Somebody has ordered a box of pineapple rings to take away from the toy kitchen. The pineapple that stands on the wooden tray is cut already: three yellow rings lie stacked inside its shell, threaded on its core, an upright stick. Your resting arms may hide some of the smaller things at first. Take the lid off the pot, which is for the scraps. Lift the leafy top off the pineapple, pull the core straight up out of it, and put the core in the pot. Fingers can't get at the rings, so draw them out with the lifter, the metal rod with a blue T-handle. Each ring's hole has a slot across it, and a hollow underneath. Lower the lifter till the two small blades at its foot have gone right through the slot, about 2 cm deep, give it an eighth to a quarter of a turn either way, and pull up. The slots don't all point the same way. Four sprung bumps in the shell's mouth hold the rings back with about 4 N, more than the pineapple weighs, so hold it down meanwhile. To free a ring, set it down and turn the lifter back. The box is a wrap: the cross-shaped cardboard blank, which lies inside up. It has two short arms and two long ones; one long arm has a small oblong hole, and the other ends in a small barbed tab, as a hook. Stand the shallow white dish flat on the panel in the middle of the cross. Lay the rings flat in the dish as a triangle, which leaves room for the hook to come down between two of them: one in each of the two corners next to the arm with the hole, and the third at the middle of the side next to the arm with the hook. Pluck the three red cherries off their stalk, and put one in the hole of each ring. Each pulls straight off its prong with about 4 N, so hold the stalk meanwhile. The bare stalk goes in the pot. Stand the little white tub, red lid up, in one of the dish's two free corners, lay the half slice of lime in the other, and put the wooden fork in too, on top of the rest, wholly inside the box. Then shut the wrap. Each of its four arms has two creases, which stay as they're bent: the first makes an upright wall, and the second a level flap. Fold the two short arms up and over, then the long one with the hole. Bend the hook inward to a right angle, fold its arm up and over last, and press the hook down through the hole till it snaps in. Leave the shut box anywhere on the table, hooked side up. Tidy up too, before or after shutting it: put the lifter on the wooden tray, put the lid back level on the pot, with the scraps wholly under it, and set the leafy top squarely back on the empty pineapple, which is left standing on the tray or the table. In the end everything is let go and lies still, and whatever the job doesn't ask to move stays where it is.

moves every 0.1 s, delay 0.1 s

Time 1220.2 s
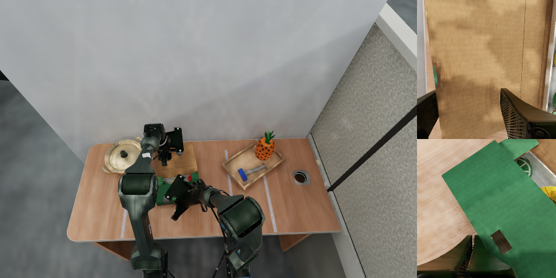C556 R466744336448585513542512590000 L454731388503598519514519403060

L504490482
L505486476498499500500
L505484472
L506484467496499499500
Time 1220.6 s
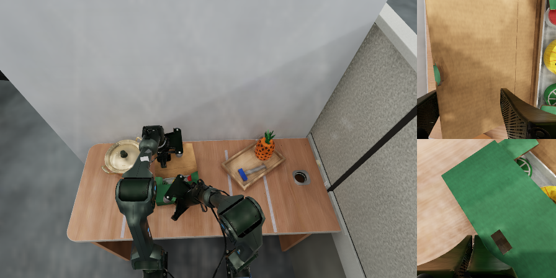C556 R466744336448585513541512590000 L455725383503598521514521403060

L508484464496500499500
L508489469496500500500
L507495475496500500500
L507499482497500500500
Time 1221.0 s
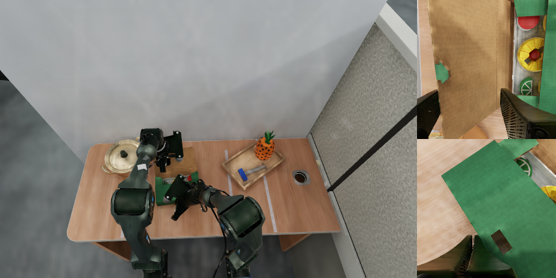C556 R466744336448585513541512590000 L456719375503598520514519403060

L506500485
L506500485497499499500
L506500486497499499500
L506500486497500499500
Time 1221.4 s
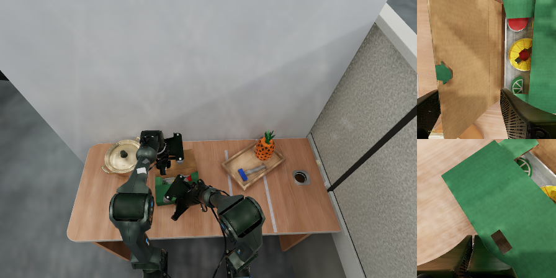C556 R466744336448585513541512590000 L456718372503598519514519403060

L506501489
L505502491
L505503493
L505503494
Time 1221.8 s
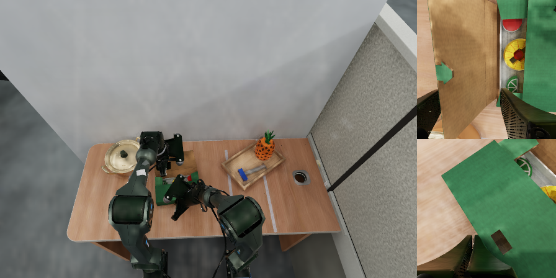C556 R466744336448585513541512590000 L457718370503598519514518403060

L505503494
L505503494
L504503495
L503502497
